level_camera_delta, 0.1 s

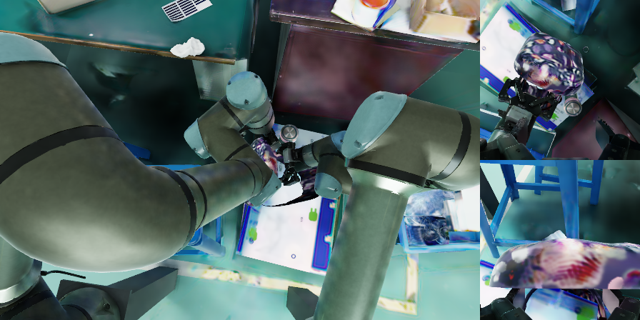R 135 1104 244, -57 82 -5, -8 1 100, 87. L 82 850 297, 22 97 7, -49 5 87, 79. Camera 1530, 1 97 24, 100 -1 0

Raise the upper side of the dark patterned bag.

R485495498501500497501 L491486505499491500499
